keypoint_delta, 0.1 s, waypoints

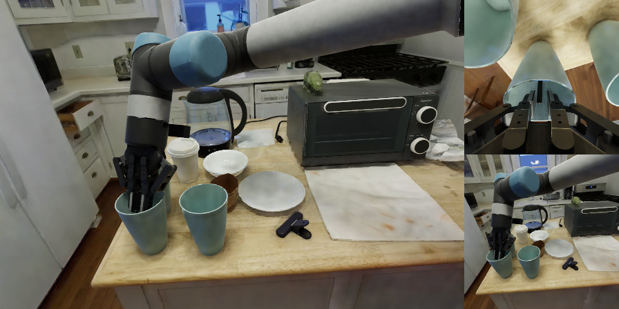R -191 286 358, -17 88 -45, 94 0 -35, 17. Camera 409, -3 48 88, 100 6 0

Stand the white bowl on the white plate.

R507434507500501501500501501
